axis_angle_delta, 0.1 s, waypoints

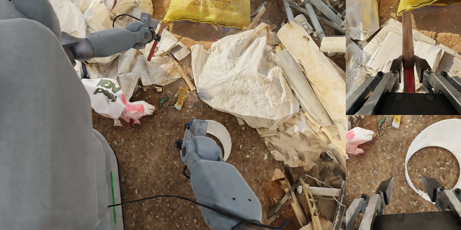R 317 151 138, 2 45 -89, 94 -31 -14, 55. L 313 779 81, 34 61 -72, 88 -47 2, 23. Camera 196 -173 1008, 10 46 -88, 98 -21 0

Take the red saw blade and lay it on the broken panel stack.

right position: 0.0 0.0 0.1; rotation: -0.72 -0.31 0.62 0.5; gripper: 5.5
left position: 0.1 0.8 -2.3; rotation: 0.18 0.98 0.04 0.5; gripper: 0.0
